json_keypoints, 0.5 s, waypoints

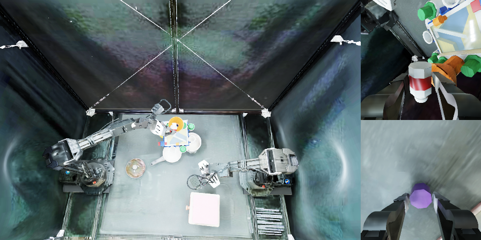R 5 -183 30, 0 2 -100, -86 -52 -1, 34. L 196 20 259, 11 -79 -60, 59 54 -60, 34. Camera -188 -37 1241, 41 1 -91, 1 -100 -1
{"right": {"points": [4.9, -184.9, 150.1, 28.8, -168.8, 30.5, -17.8, -196.9, 29.8]}, "left": {"points": [182.9, 115.3, 331.5, 211.9, 34.8, 243.2, 179.9, 5.7, 275.7]}}

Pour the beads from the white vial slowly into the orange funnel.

{"right": {"points": [7.0, -188.7, 145.6, 37.1, -170.7, 25.7, -23.1, -206.0, 25.6]}, "left": {"points": [184.9, 114.4, 332.8, 207.8, 31.1, 247.1, 184.7, 9.3, 271.5]}}
